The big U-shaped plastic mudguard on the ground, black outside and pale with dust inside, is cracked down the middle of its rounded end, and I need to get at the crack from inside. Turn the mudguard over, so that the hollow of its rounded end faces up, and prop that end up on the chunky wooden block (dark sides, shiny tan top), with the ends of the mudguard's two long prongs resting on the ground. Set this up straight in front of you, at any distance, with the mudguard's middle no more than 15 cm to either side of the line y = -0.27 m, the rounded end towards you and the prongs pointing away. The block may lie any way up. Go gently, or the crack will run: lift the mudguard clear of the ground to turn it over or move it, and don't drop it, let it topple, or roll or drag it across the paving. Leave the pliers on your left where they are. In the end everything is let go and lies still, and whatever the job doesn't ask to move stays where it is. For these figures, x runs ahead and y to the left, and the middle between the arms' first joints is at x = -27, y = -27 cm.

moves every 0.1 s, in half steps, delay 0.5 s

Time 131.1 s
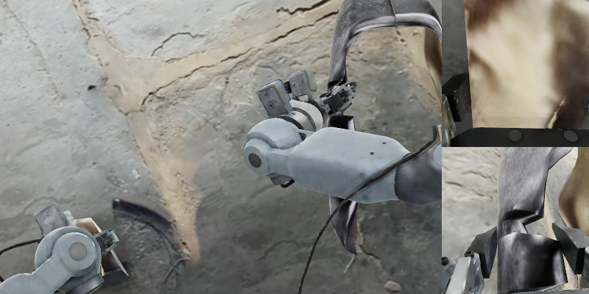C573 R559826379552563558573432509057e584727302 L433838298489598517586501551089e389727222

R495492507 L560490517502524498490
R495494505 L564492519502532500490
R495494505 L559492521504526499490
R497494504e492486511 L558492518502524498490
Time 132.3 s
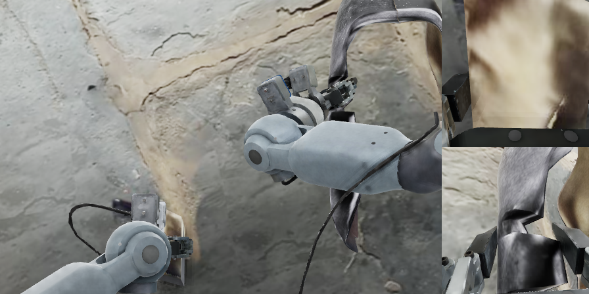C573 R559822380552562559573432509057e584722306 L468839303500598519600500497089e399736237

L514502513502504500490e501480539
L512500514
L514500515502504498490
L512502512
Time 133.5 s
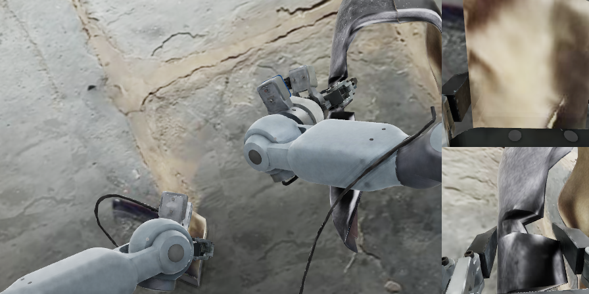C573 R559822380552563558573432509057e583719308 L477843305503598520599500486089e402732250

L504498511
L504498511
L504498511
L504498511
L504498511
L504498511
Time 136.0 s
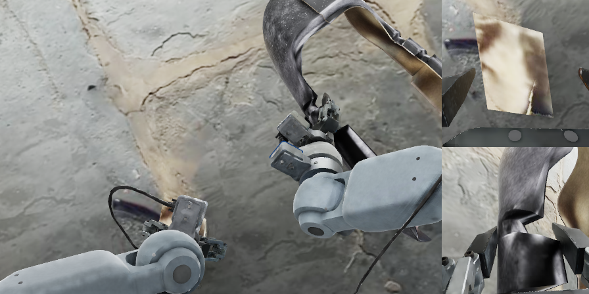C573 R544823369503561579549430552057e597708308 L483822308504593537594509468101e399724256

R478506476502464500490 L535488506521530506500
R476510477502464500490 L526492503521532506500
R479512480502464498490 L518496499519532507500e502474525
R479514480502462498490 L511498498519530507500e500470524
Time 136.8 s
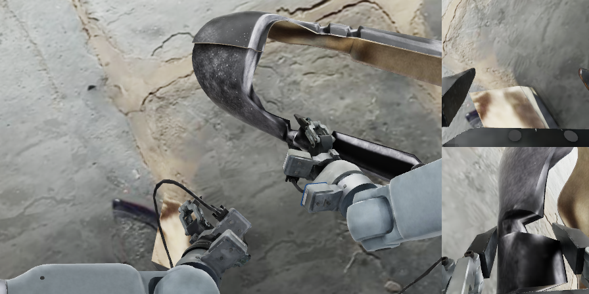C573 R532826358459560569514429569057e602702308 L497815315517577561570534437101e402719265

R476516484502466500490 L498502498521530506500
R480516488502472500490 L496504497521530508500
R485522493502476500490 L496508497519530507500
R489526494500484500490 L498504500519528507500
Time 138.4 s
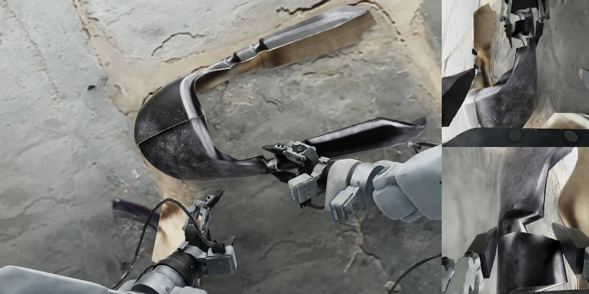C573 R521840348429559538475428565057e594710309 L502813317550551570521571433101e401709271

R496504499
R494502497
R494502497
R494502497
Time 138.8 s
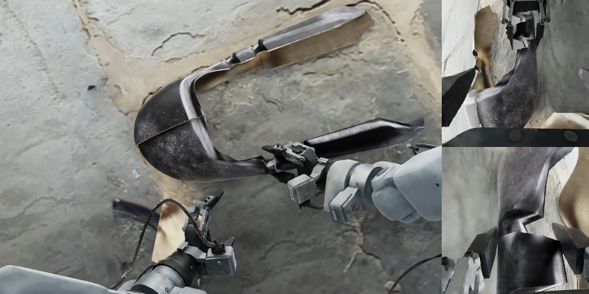C573 R521842349429559538475428565057e593712308 L502813316550551570521571433101e401709271

R494502497
R496502497
R496502497
R498502498
R498502498
R498502498
R499502496
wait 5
R498502498500498502529
R498500498500498502529
R502500498500500500524
R507498505500502498508
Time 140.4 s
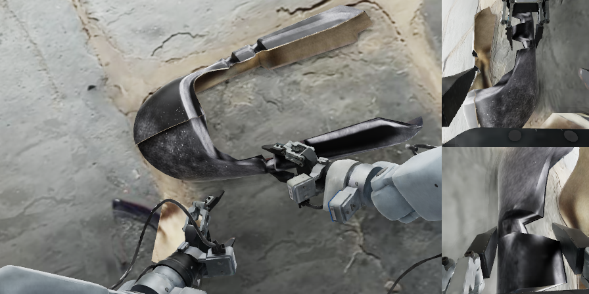C573 R520842349429558538476428565057e593712308 L502813316551551569521571432101e401709271

R507500505
R505500505
R504500503
hold
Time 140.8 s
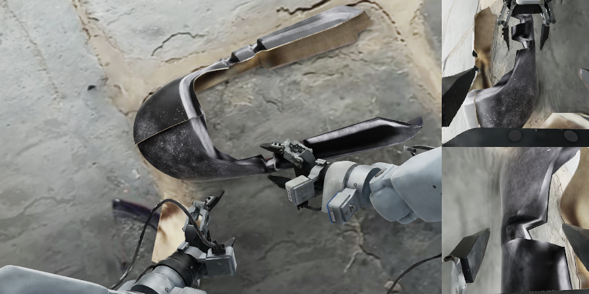C573 R519842348428558537476428565083e592713308 L502813316551551569521571432101e401709271

R509494495
R518488491
R534474482 L502502502
R545464475 L503504505500502498500
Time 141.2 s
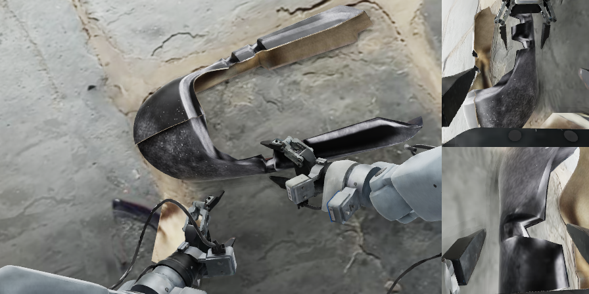C573 R520842349428558538476428565084e593712308 L502813316551551569521571432101e401709271

R552460473498500502500 L507512516
R550458470 L510520524500502498500
R541464477497502504500 L512518524501502496500
R540466479491504506508e550470480 L516528537501504496500
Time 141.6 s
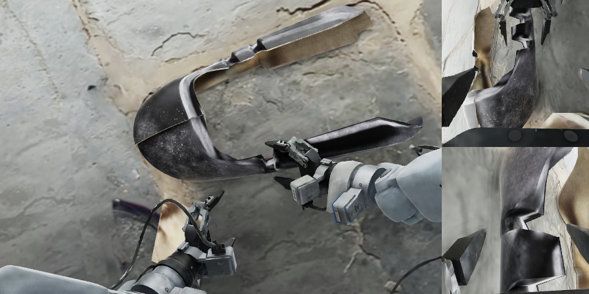C573 R523840347428558538476428565084e596709308 L502813316551551569521570432101e402709271

R545462477486506510508e555468475 L524540547501506494500
R541468489488506508506 L520532546503504496500
R535470488484506509506 L518536546502504498500
R539468489479508513505 L526540549501506494500
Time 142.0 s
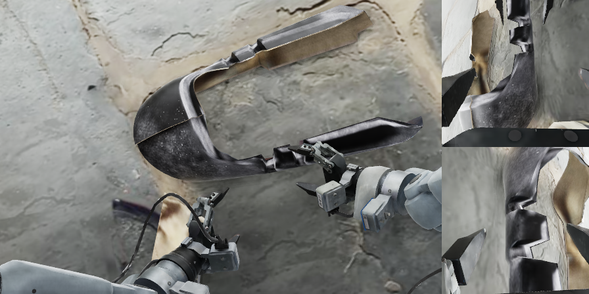C573 R533833343428558538476428565084e604702307 L505816319553550568521570432101e404711273

R542472493483510513500 L522536549503504496500e528534501
R540472491481510513506e540486471 L518536548502502498500e529536497
R542472491479510513505e542484467 L525532543
R537472498484508511500 L523528541502500498500
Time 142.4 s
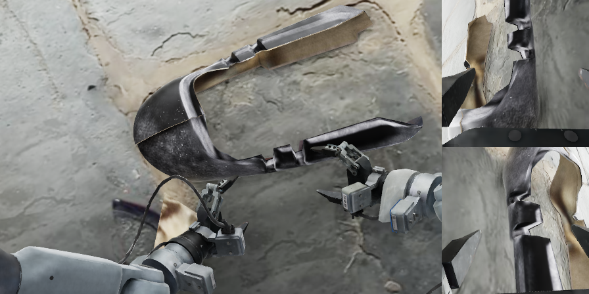C573 R542825339425557535484434574093e614696302 L511823327559548565521569430101e410715276

R520482502493504507500 L512518526
R520486502493504505500 L506516521
R521486496491504506500e525496474 L509512520
R522486500491504506500e528498470 L513510519
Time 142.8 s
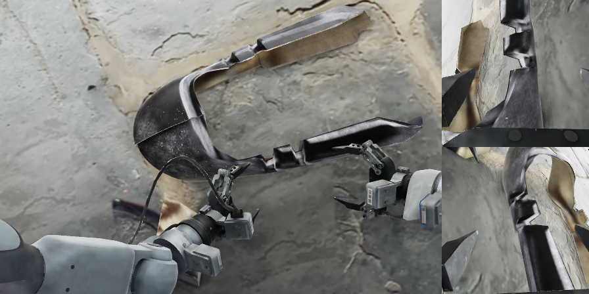C573 R551821336423555532494444583099e620693298 L516829334562546563521568430101e416721277

R516488501493506505500 L507510516
R512490502495504505500 L506508511500500498500e502516488
R507492497e532512457 L505506509e498516487
R511490506497504504500e525508462 L500506510
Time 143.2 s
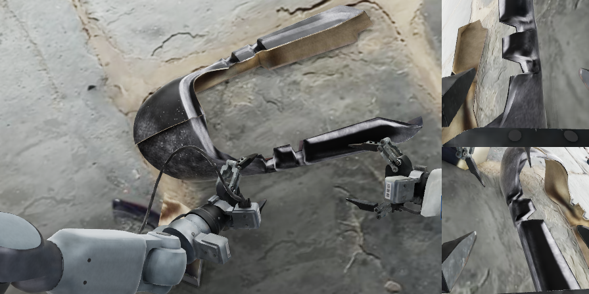C573 R556816335420552530501451587101e626691293 L520833340562545564521569430101e422724277

R506490501495502503500 L500506510
R512490502495504503500 L506504509
R508494501 L505504507
Re509508483 L501502504
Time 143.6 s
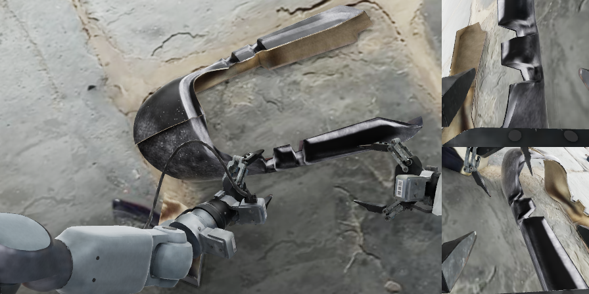C573 R560815335420551530505455589101e632692285 L522835342563545563521569430101e424727277

Re504508489 Le494506491
Le493506493
L493502503
L493502503
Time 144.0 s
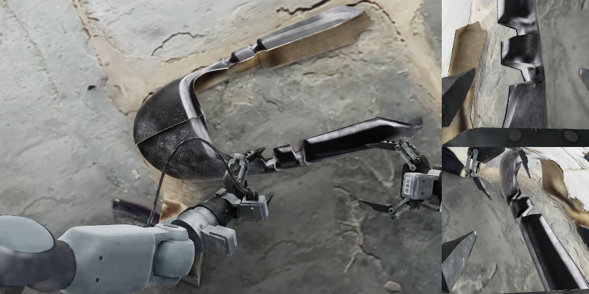C573 R561813335419551530507458591101e636693279 L523836343563545563521569430101e425728277

L496500501
hold
hold
hold
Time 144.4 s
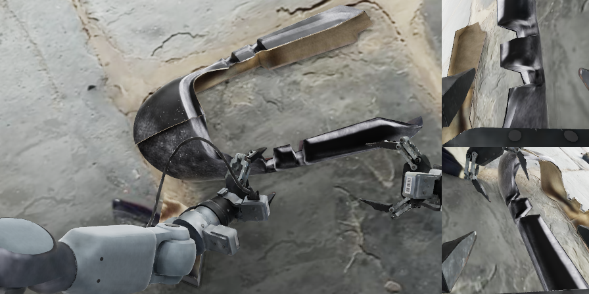C573 R561813335419550530507458591101e637694277 L523836343563545563521568430101e425729276

hold
hold
hold
hold
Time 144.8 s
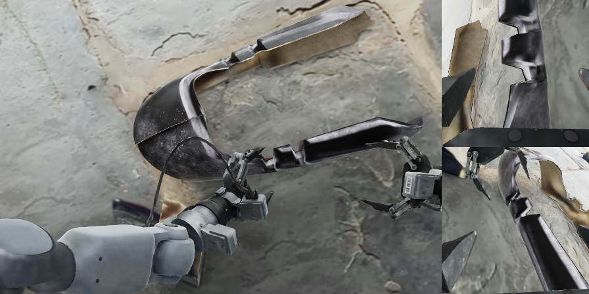C573 R561813335419550530507458591101e637694277 L522836343563545564521569431101e425729276

L510508512500500502491
L519516522500500502491
L525516529500500500486
L519516528500500500490
L516514525500500500494e520522489
L515510521e515522486
L511508516
L512506514
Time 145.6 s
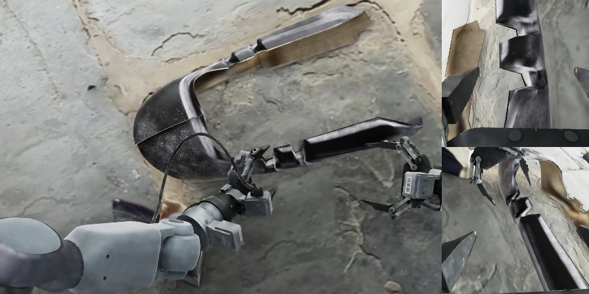C573 R561813335419550530507458591101e637694277 L525838346563546563521569430093e427730276

L507504507
L506504509
L510504510
L512504510e508516487
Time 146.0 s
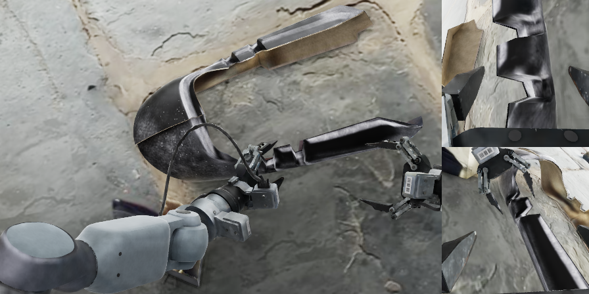C573 R561813335419550530507458591101e637694277 L528841350562546563520568430085e432734275

L509502508e502516486
L499502506
L495500505
hold
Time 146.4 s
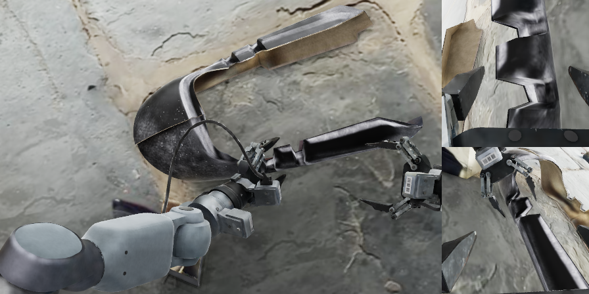C573 R561813335419550530507458591101e637694277 L529842351562546563520568430085e434735275

hold
hold
hold
L500500502500498502460
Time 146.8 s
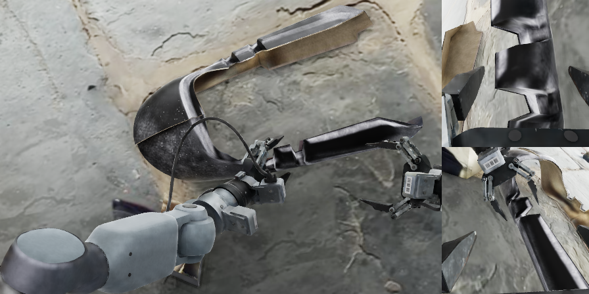C573 R561813335419550530507458591101e637694277 L531842352563546563521568430085e435737273

L500500500500498502460
L504498499500500500460
L500500502500500500460
L500500500500500500460
L500500500500500500460
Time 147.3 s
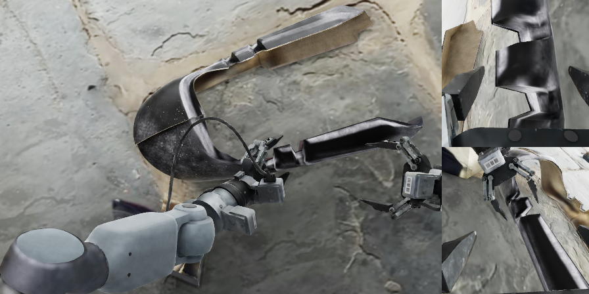C573 R561813335419550530507458591101e637694277 L530843353562546563520569430074e435737273

R501498492495502503500 L500488500
R502496486493502505500 L500476500
R505494474490504508500 L502452502
R503488470486506512500 L508428503
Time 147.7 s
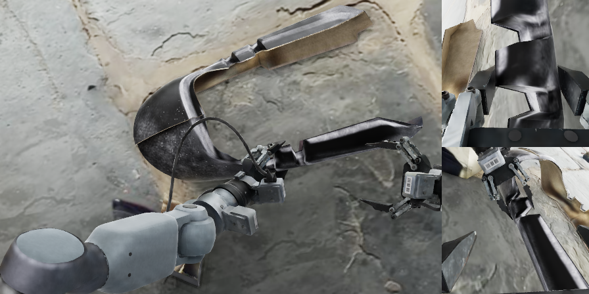C573 R561813335419550530507458591101e637694277 L531842352562546563521568430057e434737273

R504488466486506512500 L509414504501500496490e448472497
R504488468488504512500 L508410503497498493490e445476490
R501490472488504510500 L506418503497496493490
R503490480486506510500e508508469 L501420504494492491490
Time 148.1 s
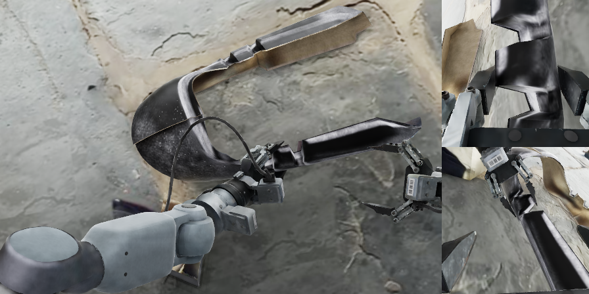C573 R562813332418550529509463592101e639696272 L529840352561548563520568429057e431735274

R500488478486506512500 L498416500490490490490
R502492480486506512500 L492418501490490490490
R501494482484506511500 L491416503488490488490
R499492492481506513500 L490416500484488487490
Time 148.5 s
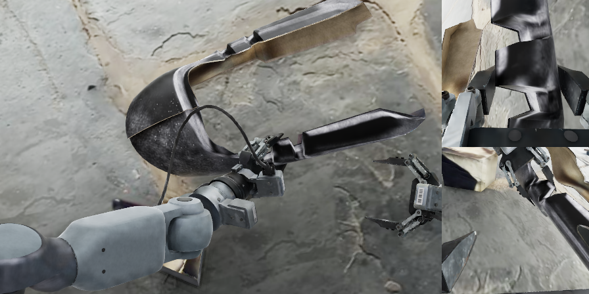C573 R564812326416547526514472595101e643700262 L528828352561549563521566428057e422730273

R495494491481506513500 L486416501486486487490e458484474
R497498495481506513500 L487414502486486485490e459488470
R494498497479506515500 L488416500485486483490
R496500499479506513500e494526487 L488422500486488485490
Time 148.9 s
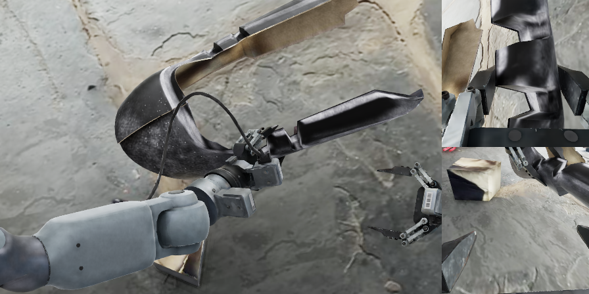C573 R565810321413543525521486597101e644701257 L525813351558552563531556424057e412723271

R496498501479506513500e495526483 L485418503486486485490
R495494503479510517500 L481416503487484483490
R496496501481508513500 L485424503490486486490e474492473
R496500497479506513500 L483424503489486484490e474494473
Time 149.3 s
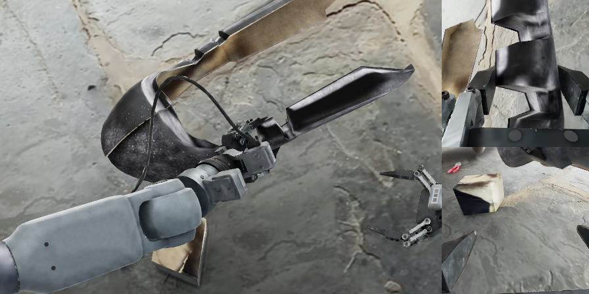C573 R564809320410538523526503597101e643704257 L519800350555556561544542421057e404719267

R494496501477508516500 L482422501485484481490
R494500501481506513500 L481434503488488486490
R496498499481506513500e493526484 L483430503491488484490
R496496501477508516500e493528482 L477422502487484479490
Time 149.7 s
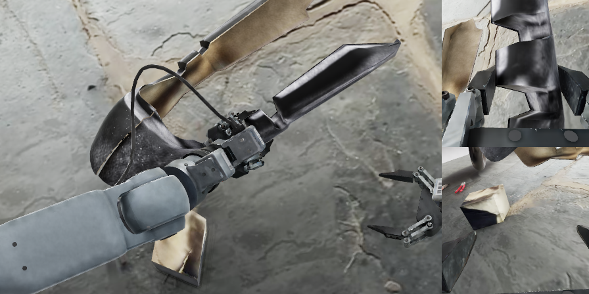C573 R564809320408532522530520593101e642708255 L514788349553559561556529423057e397715262

R498496502481508513500 L479434504493486484490
R498498502479508513500 L479436502493486482490
R496496501474510518500 L476432496486482477490e476474475
R494498499481506513500 L479444502493486484490e480472486
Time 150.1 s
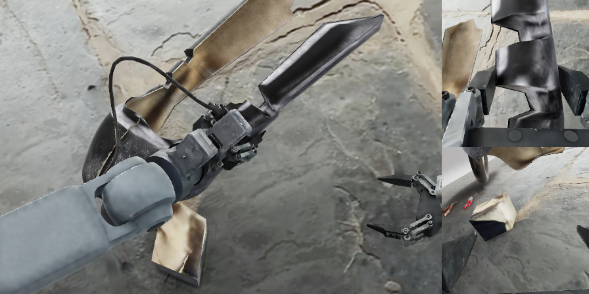C573 R563808319406527522531535588101e641710255 L510778348554560559565514426057e393714258

R490498498481506513500 L481436507495488483490
R487492504474510518500 L476430500488482476490
R488496500483506513500 L479446504495486485490
R478494500483506515500 L479446504495488483490
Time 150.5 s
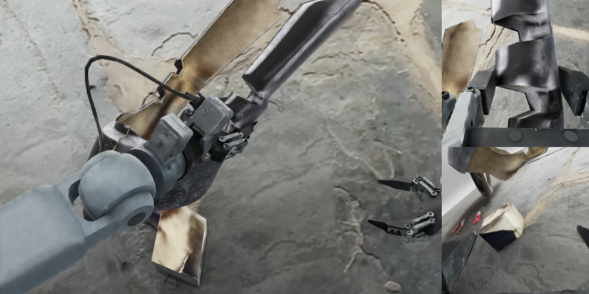C573 R563807319405519524531555578101e640715253 L504766347555560558576494435057e388710252

R467488504476510522500 L474438497488482474490
R447482499475510528500 L461428503491478472490
R439478499477510528500 L465430500493478470490
R431478502477510528500 L466436496491478468490
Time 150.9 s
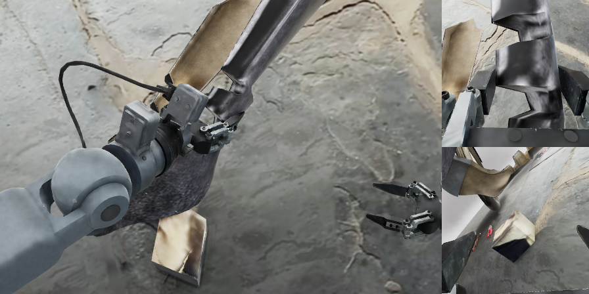C573 R561806319404514526528568568101e638718252 L499757347555558561581482444057e384706246

R433478502475510528500e482536476 L466440498491480468490
R433476502474512530500e480538474 L464444500493480468490
R434474505476514530500 L464446498495478469490
R433476500476510530500 L464454496495478469490
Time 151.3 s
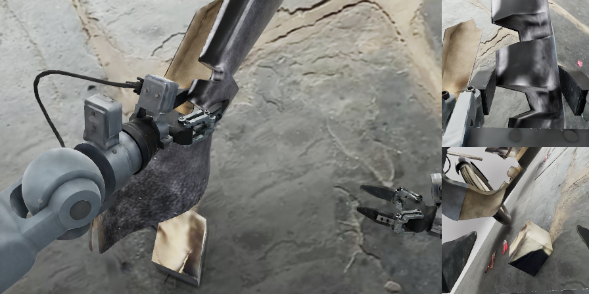C573 R553804320405502532520583552101e636722251 L492746346557552563582460458057e380703239

R433476500476510530500 L467456494497480469490
R435476503475512528500 L466462496499480469490
R433474502475510528500 L464466496500480467490
R433472502476510530500e469538468 L468472494499482469490
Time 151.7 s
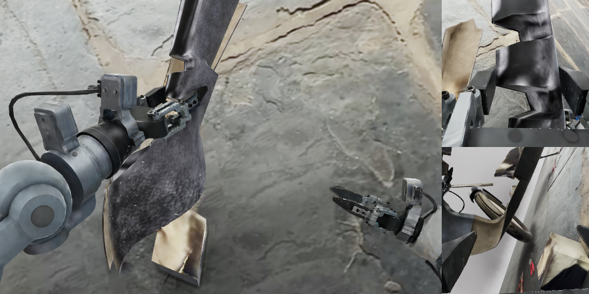C573 R540800321409490541506594535101e632729247 L484736345558544569576440475057e377699228

R433474502476512530500e466542465 L470478495501482472490
R435476503474512530500 L478482496502486478490
R435474503477510528500 L487486496500492486490
R436472507479510527500 L494488499501496492490
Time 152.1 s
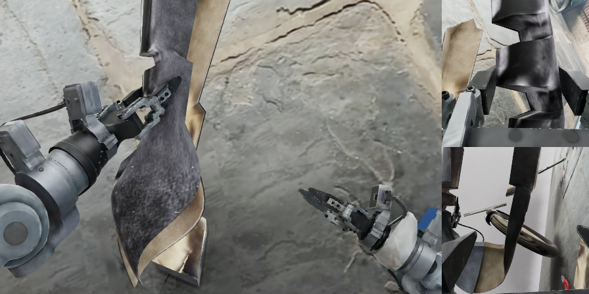C573 R529796321415482550491598520101e628734244 L478731344556535575565425486057e375695220

R444476508482508521500 L500488500
R460480507489504514500 L502490500
R470484511494504509500e476518488 L502490500
R473488515495504507500e477516490 L502490500
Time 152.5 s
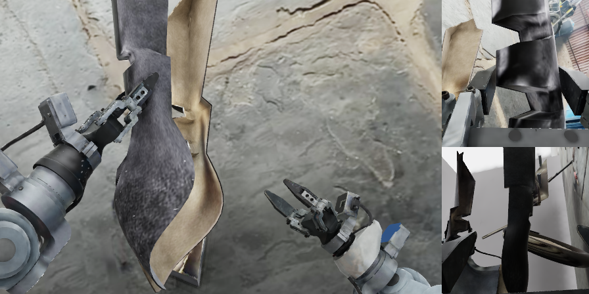C573 R516792322424475561472596504101e622742239 L472728343552526581552415494057e374692213

R473486514495502507500 L502490500
R480488511497500506500 L502492500
R484488509 L500494502
R486492510 L500496502
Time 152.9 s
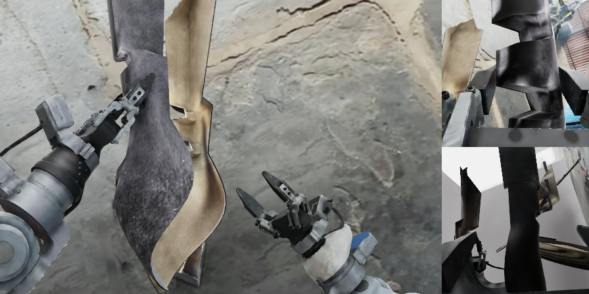C573 R506788324431473567460591495101e616747236 L472728343552525582550414495057e374692213

R486494512
R485492514498502502500
R487494514
R490492508
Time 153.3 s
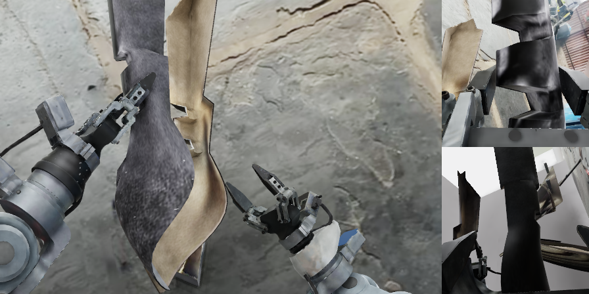C573 R502786326432473568457590493101e613749236 L472727343552524582550414494057e374692212

R495494505
R498496502
R496496501
R496496501
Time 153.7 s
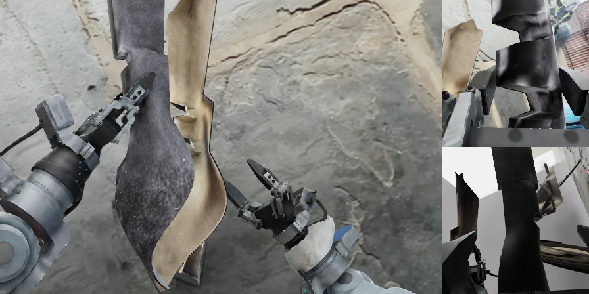C573 R500786327433473569457590493101e612749236 L472727343552524582550414494057e374692212

hold
hold
hold
hold
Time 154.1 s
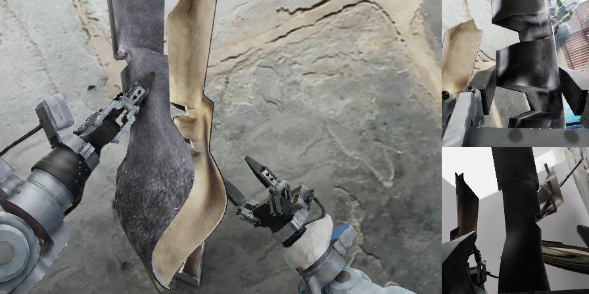C573 R500785328433473569456590493101e611750236 L472727343552524582550414494057e374692212

R487496514
R475490528502498500500
R462484544504498503492
R459486550502498500492
R462488544502498500494
R469488535502498500490
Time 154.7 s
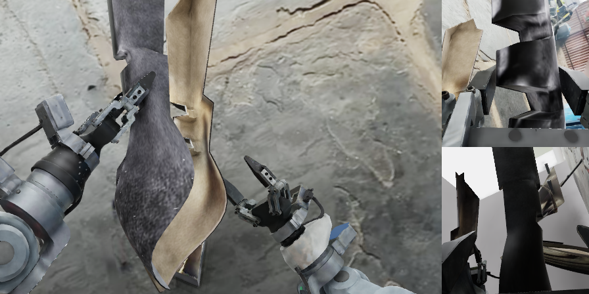C573 R498785329433473569456590492101e610751238 L472727343552524582550414494057e374692212

R475492528500500500491
R480492523500500500494e479510504
R484496520
R489498516
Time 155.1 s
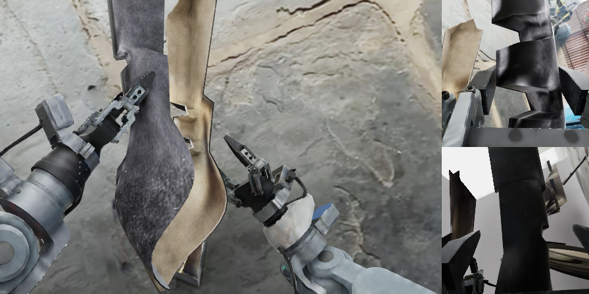C573 R491782337432471568455589493094e605753242 L472727343552524582550414494057e374692212

R490498512
R492498509
R494500509
R492500511
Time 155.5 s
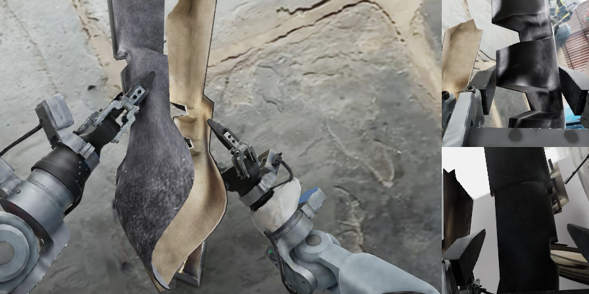C573 R486779342432471567455589494085e601755245 L472727343552524582550414494057e374692213

R492498511
R494498509
R499502506500500500460
R500504502500500500460
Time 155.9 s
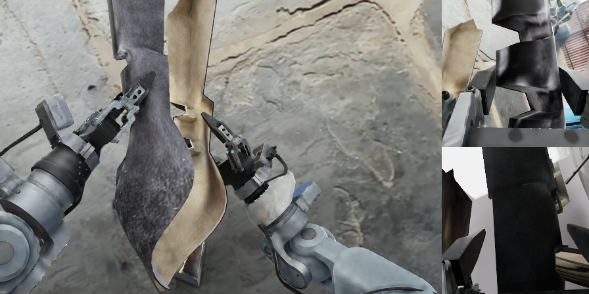C573 R483778345432471567455589494085e599756246 L472727343552524582550414494057e374692213

R500504500500500500460
R500500500500500500460
R502500500500500500460
R502500500500500500460
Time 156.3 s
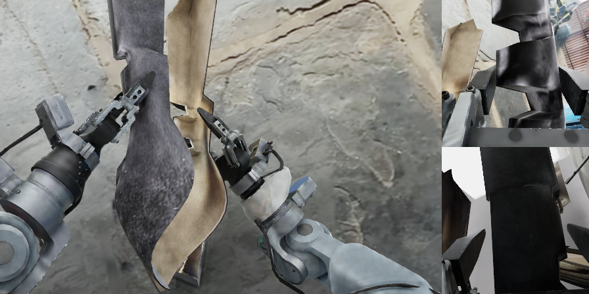C573 R482778346432471567455589494080e598756247 L472727343552524582550414494057e374692213

hold
hold
hold
hold
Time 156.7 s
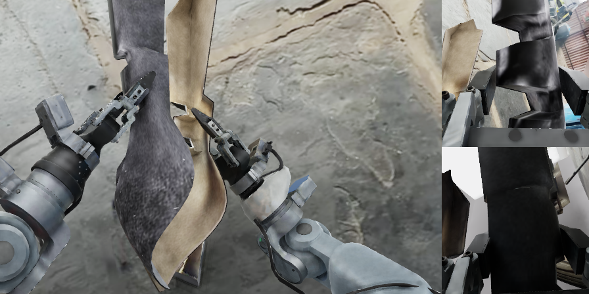C573 R482778347432471567455589494058e597756247 L472726343552524582550413494057e374692213

L500500500500500500528
L500500500500500500528
L500502500500500500524
R498492500 L501508496498500500508
R498492500 L501508496
R498492500 L501508496
R498494500 L500506498
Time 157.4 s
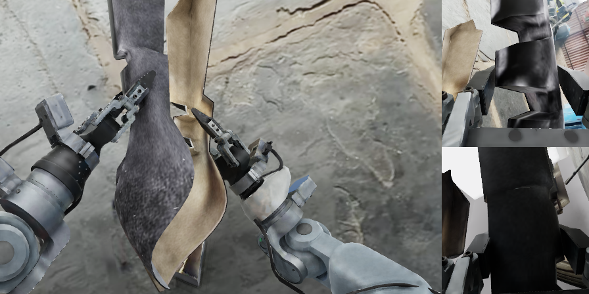C573 R482779346432472568456590493058e597756247 L472725343552523583550413493077e374692213

R498494500
R498496500 L492500490
L485496479
L475490459
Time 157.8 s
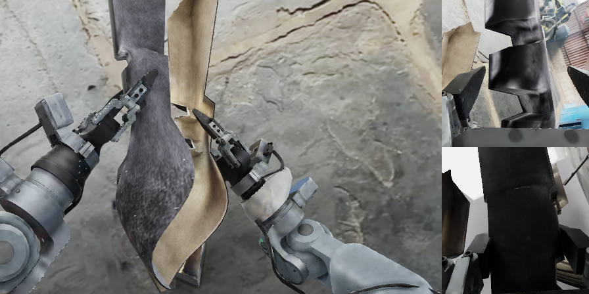C573 R482779346432472568456589493058e597756247 L472726343552523582550413493084e374692212

L469486444
L479494460
R502504500499500496490 L478494462498502500507
R502508500499500492490 L466490449498502500507
